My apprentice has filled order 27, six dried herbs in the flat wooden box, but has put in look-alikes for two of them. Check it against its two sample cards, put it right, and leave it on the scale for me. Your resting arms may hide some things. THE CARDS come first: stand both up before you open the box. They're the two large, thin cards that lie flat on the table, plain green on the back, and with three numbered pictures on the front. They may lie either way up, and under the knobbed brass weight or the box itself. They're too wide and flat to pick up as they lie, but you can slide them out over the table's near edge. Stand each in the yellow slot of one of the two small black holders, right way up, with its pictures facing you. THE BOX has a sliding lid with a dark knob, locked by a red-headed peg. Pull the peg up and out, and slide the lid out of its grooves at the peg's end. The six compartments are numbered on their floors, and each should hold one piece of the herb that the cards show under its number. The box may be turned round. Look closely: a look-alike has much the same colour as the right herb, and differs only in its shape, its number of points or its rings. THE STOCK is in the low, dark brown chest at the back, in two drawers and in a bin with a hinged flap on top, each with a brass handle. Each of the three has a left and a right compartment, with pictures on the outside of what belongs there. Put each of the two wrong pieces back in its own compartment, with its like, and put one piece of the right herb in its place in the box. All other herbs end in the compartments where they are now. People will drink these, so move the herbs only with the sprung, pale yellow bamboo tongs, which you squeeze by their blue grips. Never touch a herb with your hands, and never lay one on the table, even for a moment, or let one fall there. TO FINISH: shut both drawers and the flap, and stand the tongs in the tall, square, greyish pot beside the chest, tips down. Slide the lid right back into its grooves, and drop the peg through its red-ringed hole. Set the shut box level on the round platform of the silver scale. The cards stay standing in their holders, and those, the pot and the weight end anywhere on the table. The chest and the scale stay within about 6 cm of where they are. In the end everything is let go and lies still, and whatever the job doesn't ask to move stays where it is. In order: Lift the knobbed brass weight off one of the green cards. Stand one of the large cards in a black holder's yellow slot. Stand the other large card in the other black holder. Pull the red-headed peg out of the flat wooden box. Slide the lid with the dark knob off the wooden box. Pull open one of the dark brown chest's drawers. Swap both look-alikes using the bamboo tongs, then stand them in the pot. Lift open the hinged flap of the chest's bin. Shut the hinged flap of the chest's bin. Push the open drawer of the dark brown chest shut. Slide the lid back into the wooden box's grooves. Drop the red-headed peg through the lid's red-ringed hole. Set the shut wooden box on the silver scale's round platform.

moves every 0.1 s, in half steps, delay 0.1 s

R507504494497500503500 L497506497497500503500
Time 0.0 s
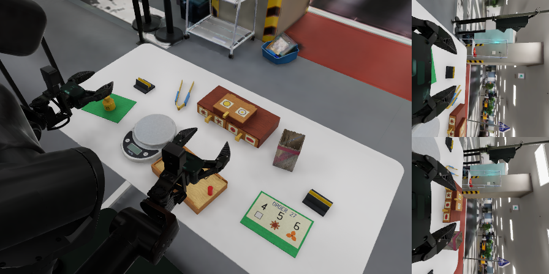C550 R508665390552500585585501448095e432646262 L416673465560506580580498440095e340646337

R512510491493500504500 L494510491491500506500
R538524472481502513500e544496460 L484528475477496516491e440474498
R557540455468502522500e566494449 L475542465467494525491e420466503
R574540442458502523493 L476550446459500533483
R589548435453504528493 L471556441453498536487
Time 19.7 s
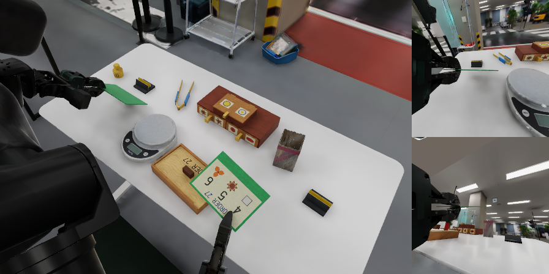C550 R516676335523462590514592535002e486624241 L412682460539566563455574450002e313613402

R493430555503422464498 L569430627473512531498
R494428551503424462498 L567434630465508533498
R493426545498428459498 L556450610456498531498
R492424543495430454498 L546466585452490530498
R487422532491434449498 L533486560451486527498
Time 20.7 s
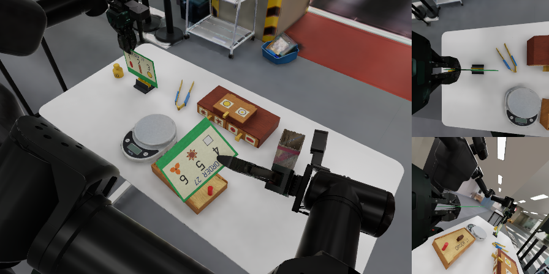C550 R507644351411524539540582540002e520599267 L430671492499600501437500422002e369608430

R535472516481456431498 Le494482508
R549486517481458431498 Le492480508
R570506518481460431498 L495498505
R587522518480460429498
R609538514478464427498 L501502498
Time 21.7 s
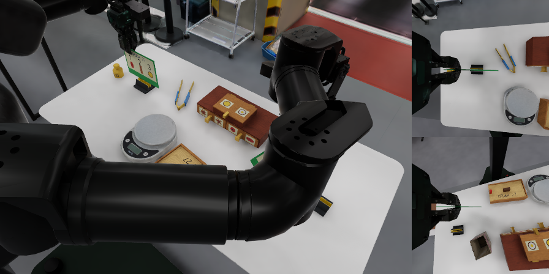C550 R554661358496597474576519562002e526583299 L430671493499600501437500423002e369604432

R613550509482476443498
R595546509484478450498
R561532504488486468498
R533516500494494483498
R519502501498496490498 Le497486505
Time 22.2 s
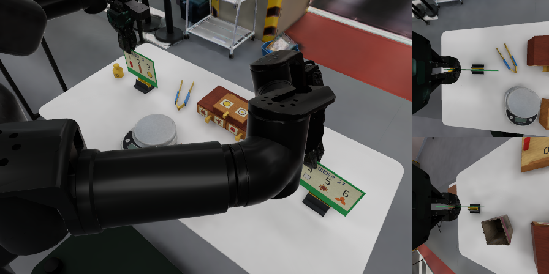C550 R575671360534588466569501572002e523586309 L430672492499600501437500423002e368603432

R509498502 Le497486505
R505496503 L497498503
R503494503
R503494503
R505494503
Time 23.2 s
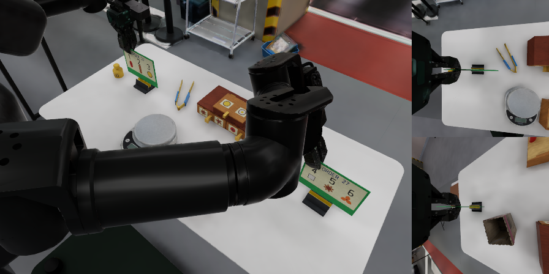C550 R576671360537587466568500573002e523586310 L430672493499600501437500422002e368602432

L500502502
R502498500500502500498 L500504506500502500498
R502504500 L499508504
R502510500 L500512502
R500516500 L501516498
R500518500 L501520496
R500520498 L499524496
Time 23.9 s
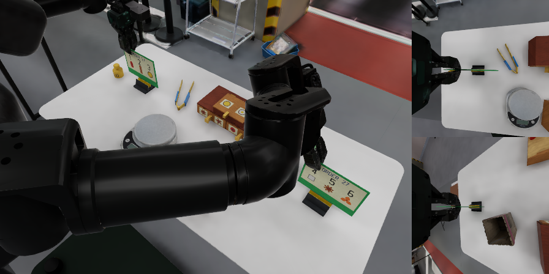C550 R576673360537586466568499573002e523588311 L430674494500600501436501423002e369602432

R498522499 L500526498e502496501
R498522499 L499524496e502496501
R498520499 L495530495
R498514499 L494530493
R496508499 L494528493
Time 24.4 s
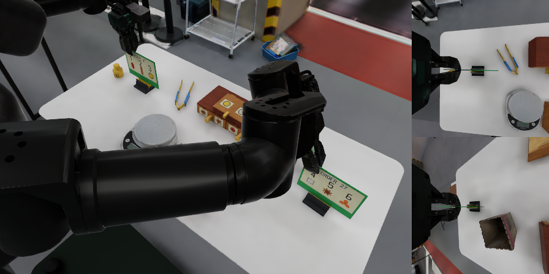C550 R576677360537586466569499573002e522590312 L431675494501600501437502423003e369601433

R498504499 L494528491
L496528491
L495528489
L495528489
L495528489
L495528489
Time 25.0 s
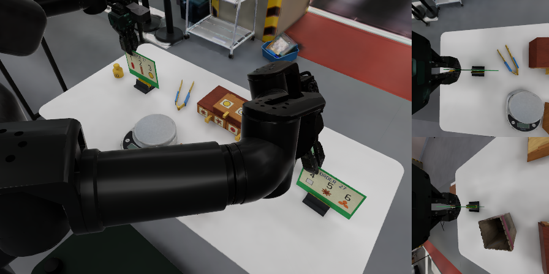C550 R576677360537587466569500573002e522590312 L431675495501600502437502423003e369601433

L495528489
L495528489
L495526489
L495526489
L495528489
L495520489
L495514489
L495500489
L496488491
L497482495
L500480500
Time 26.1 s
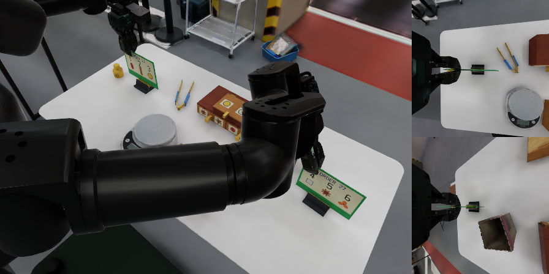C550 R576677360536587466569500573002e522590312 L430674493499600501436500423002e369601433

L500490500
L500496500
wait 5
L500502500
L500506500
L500508500
L500512500
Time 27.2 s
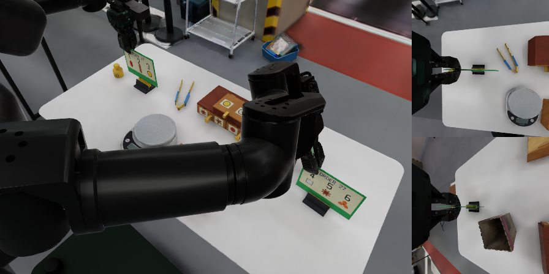C550 R576677360536587466569500573002e522590312 L430672494499600501436500423002e368600433

L501514498
L501514498
L500512498
L500512498
L500510498e500492502
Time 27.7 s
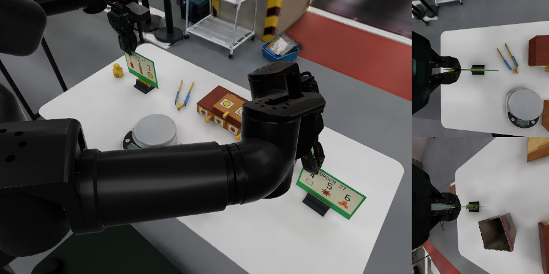C550 R576677360536587466569500573002e522590312 L430674493499600501436500423002e369601433

L500508498e500492502
L495502505
hold
hold
hold
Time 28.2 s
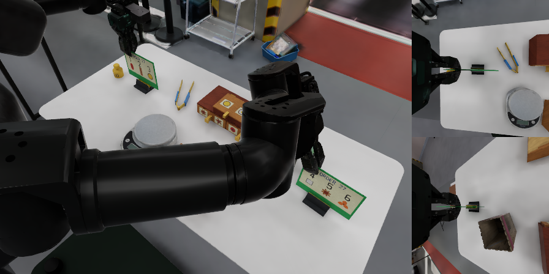C550 R576677360536587466569500573002e522590312 L430675493499600501436500423002e369600433

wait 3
L500502500
L500506500
L500508498
L498510499
L498512499
L498512499
L500512498
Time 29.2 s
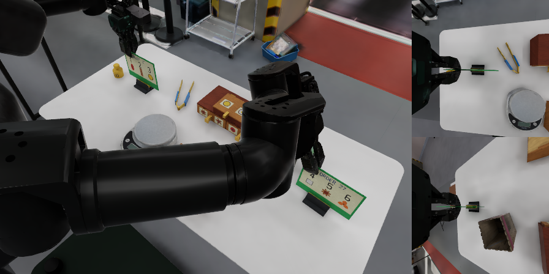C550 R576677360536587466569500573002e522590312 L430677494499600501436500423002e369600433

L500512498
L500510498
L498506499
L498504499
L498504499
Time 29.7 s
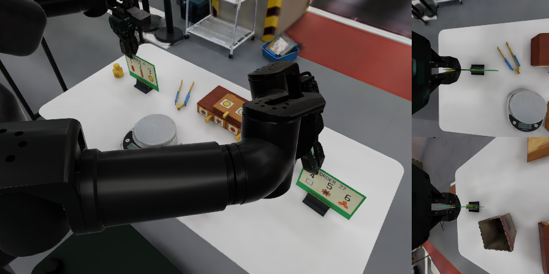C550 R576677360536587466569500573002e522590312 L430678493499600501436500423002e369601433

L498504499
L498504499
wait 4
R500500500500500500528 L500500500500500500528
R500500500500500500528 L500500500500500500528
R500500500500500500523 L500500500500500500523
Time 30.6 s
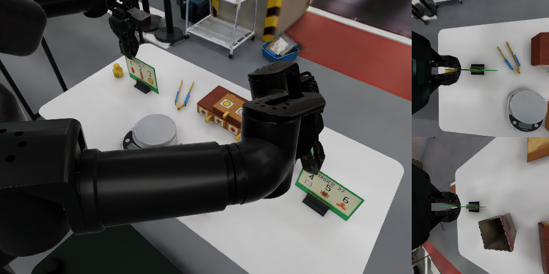C550 R576677360536587466569500573013e522590312 L430678493499600501436500423014e369601433

R500500500500500500509 L500500500500500500509
hold
hold
hold
hold
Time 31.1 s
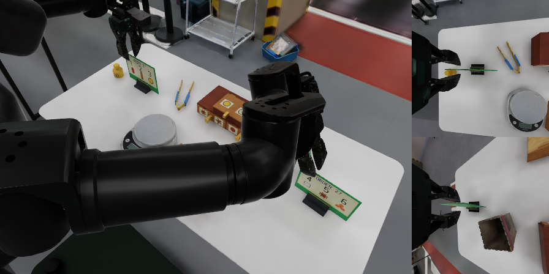C550 R576677360536587466569500573028e522589311 L430678493499600501436500423029e369600433

R500488500 L500488500
R500476500 L500476500
R499456504504500499500 L504454499
R498442507 L506440499501500496500
R480460519519500495500 L520458489502496475510
R463486532537502493500 L530486478502492458510
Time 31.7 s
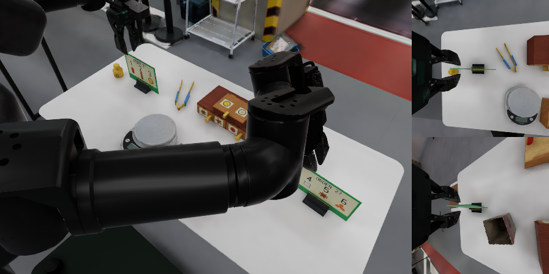C550 R574669361537588471570495571028e524588306 L432669492507600501437505422032e362600432

R434508541551502491505 L536510462502490442523
R416516550564502490505 L547518449500488426519
R401522551566500494506 L548516443498476424524
R400524545567502496500 L550514442497468429516
R398524536567504498500 L559506440492458436514
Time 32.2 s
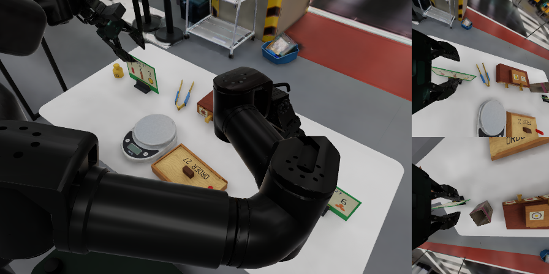C550 R557671374546586521568450553034e522599286 L446670483565575511469539413063e338607424

R396528522566508502500 L560504442486450442508
R397532501564512511500 L567496444481446447505
R398536486564514519500 L569494446478442452500
R398536463566518527500e353592349 L569500448477436458500
R397540443566522533500e327560333 L567512446474434463500
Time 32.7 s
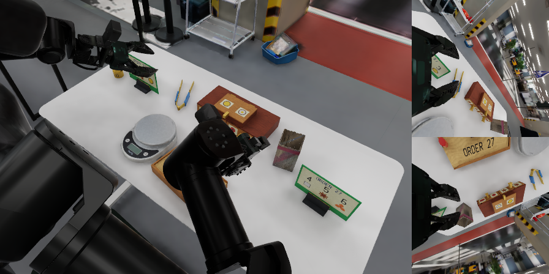C550 R533676378544565562575436515035e501622260 L462669473578542546539525411071e336622412

R403542415564524542505e315516327 L560534444471432474500e595630417
R406544394560524549505e314478338 L553550448467428483500e626624403
R418548376554526551500e325452366 L543572450462428497500
R423552373548524552500e344444403 L533592457461430508500
R428550386541520550500e374454441 L531584466465438509500
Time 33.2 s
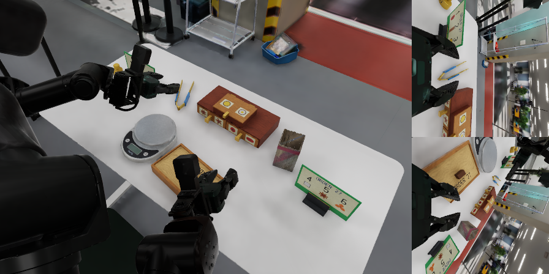C550 R509682361534541585593473475039e467624231 L472685461539554575588501453071e362646393

R434548399535516543500 L526576471469446508500
R457532436523510525500 L515548486481466505500
R475524465510506514500 L510526491488482503500e538486513
R489506488506502507500 L501508504497490503500e512490524
R495506495 L505496505
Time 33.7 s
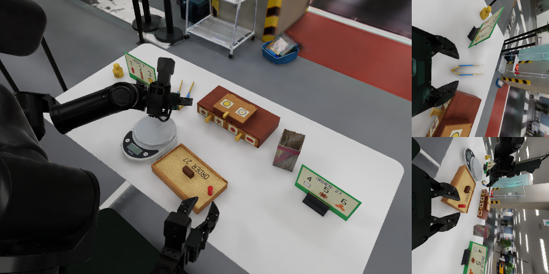C550 R500688347533531589594499465039e450619225 L475697457515568572598500480071e384649384

L504496501
L504496501
L502496501
L504496501
L502496500
L502498500
hold
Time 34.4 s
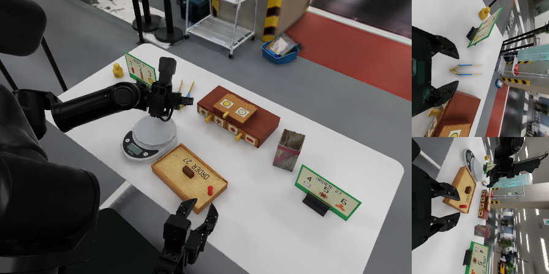C550 R499689346533531589594500465039e449620225 L476697457515567573598500480071e385648386

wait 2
R501504506 L501504506
R503506512 L503510512
R508518525 L506520525
R514526538 L507530535e511482534
R515526546 L504534540e512478540
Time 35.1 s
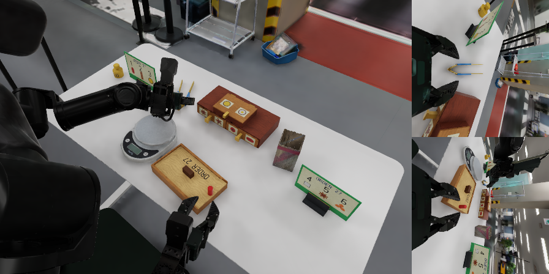C550 R501692351533531589594501465039e450624228 L477701461515568572598499480071e386647388

R516520550 L505532544500498502500
R513512536 L505524528
R508506523 L504514517
R502506510498500499460 L500506510500498500470e501488522
R499502504498500499460 L500502506500498500470e496488526
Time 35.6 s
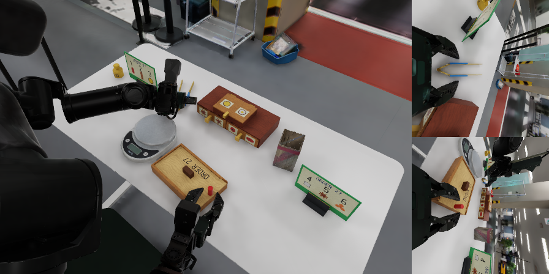C550 R504695358533531589594501465030e452630233 L478706467514568572598499482065e389643393

R500498500500500498470 L500498506502502501477
R500500500500500498485 L498500500502502500492
R500500500500500498485
R500500500500500498485
hold
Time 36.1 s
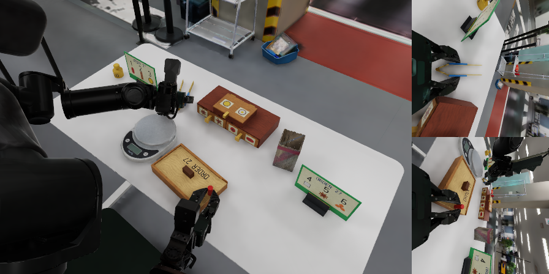C550 R504695359533531589594500465015e452630234 L478706468514567573598500481044e389642395

hold
R500490500 L500492500
R500478500 L500482500
R500452500 L498462492
R502434500 L497444488
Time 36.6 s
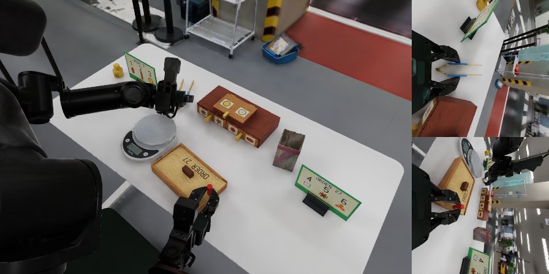C550 R503691359534531589594500465015e454628232 L478702467514567573598500481044e386643396

R506442500497494495490 L488446453500504500500e461506510
R509458502492488492490 L478454421500506500500e448516498
R518484506478472479490 L469468392500512500500
R524502513468458469490 L466474379500516498500
R537510518461448458490 L451486376500520500500
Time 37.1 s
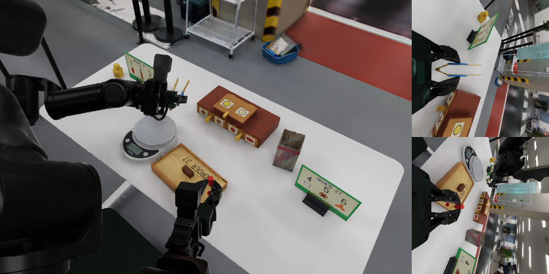C550 R505685359521542588597483485015e467620229 L471691447519567572597500475044e374646394

R540510521459442452490 L444494376498524500500
R542510520457442453490 L443500388498524500500e410518452
R540512521455442453490 L446502400500522500500e415514447
R538512521455440453490 L461516433498514500500
R540514521457440453490 L477528465498508500500
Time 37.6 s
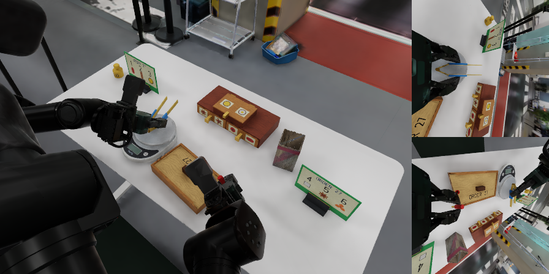C550 R514690363500572570573453549015e497612240 L459691422532567567591500458044e355650385

R543514522457442453490 L490526486
R543514522455444453490 L494524493e494510467
R540510529458444455490 L498514499e500510465
R538512528458442457490 L496508499
R540512527458442457490 L499502504500498500524
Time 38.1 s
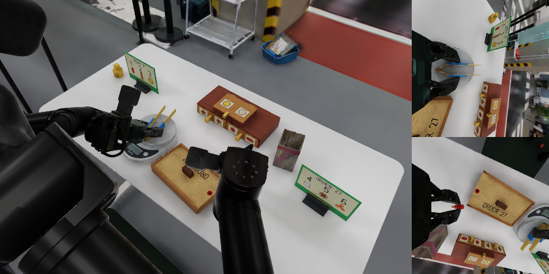C550 R524696366507594535514465593015e510615260 L458695420533567566590499456044e351651380

R543512524458442455490 L500500502500500500524
R536514522463450460490 L500500502500500500518
R531514519469458466490 L499500502500500500507e502506475
R519526512479474481490 Le501508471
R512538507489490490490
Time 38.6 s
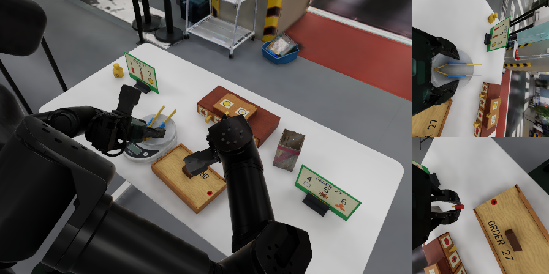C550 R532701371528595512467497594015e513620278 L458695420533568566590499456068e352651378

R506538500495496497490
R500528498
R502512500
R501508496 Le504506476
R499508494500502500521 Le503506479
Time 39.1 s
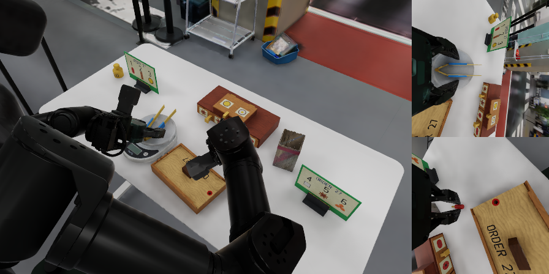C550 R532705371529595511465499594016e513621282 L458695421533567566590500456068e352652377

R499510494500502500521
R499508494498500500518
R501502498500500500508
hold
hold
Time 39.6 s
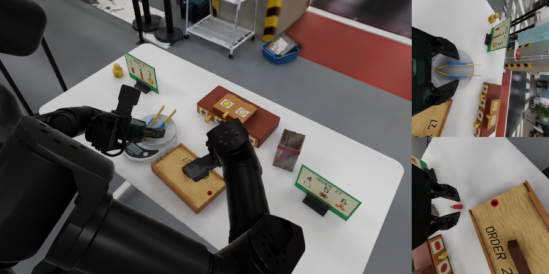C550 R532707371529595511466499594035e513621282 L458695421533568566590499456068e352652375

hold
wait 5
R500488502 L498492492
R500476502 L495484487
R496460501503504503500 L487468481
R490448502506508507500 L479458474496502499500
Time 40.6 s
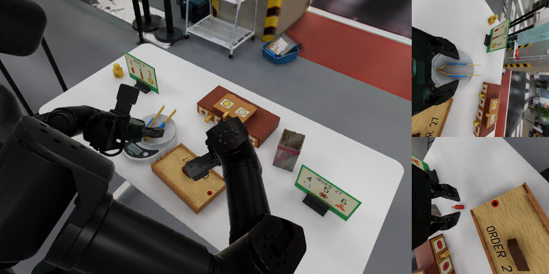C550 R532703370529595511467499594035e513621279 L456692418533567566590499456068e349651375

R476456502518522516500 L467462506482506494490e464492495
R459472502529534526500 L455472542473506490490e449484511
R450480496532542531508 L431470589466506486478
R444480497535544535508 L421472606459510483482
R441480496538546536509 L410470629476512487479
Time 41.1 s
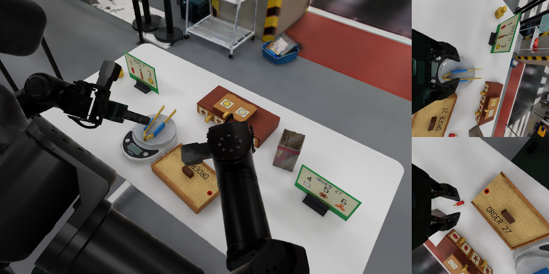C550 R523694372514594530500470595041e510620267 L445685426547580538583475450048e336644380

R445480493537546534506 L408480628493514489487
R442482492535546535507 L404492621514520490488
R442484492533548535505 L403498617529524491493
R444488491531550534506 L402506605541524492500
R443490494531552534500 L404508602553524491500e431452447
